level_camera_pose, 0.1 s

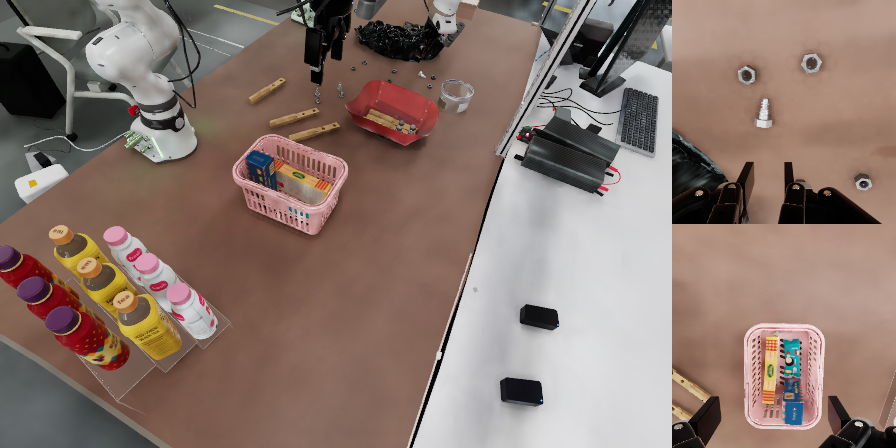R 6 392 662, -1 100 1, -39 0 -92, 91. L 393 762 1428, -12 97 21, -55 11 -83, 30. Camera 852, 5 80 59, 100 -6 0
R502598415499600501461500408091 L598690607488597521445511417030

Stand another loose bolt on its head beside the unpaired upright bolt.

L608694606475594522436501423030
